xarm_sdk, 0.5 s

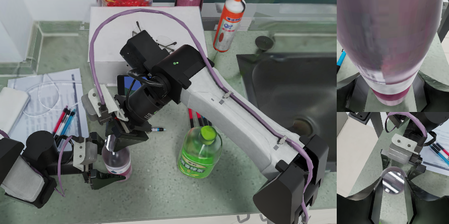R 243 67 227, -39 72 -57, 88 48 0, 33. L 245 63 62, 7 -99 -8, -100 -7 -1, 63. Camera 3 0 805, 47 -8 -88, -4 -100 7
right.set_servo_cartesian([243.3, 67.0, 226.8, -179.9, -55.3, 118.6])
right.set_gripper_position(318)
left.set_servo_cartesian([244.8, 63.2, 61.8, -172.8, -85.4, -93.1])
left.set_gripper_position(618)

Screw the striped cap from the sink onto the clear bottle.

right.set_servo_cartesian([244.7, 64.8, 214.8, -180.1, -54.6, 118.3])
right.set_gripper_position(0)
left.set_servo_cartesian([245.0, 63.4, 61.8, -172.9, -85.4, -93.0])
left.set_gripper_position(213)
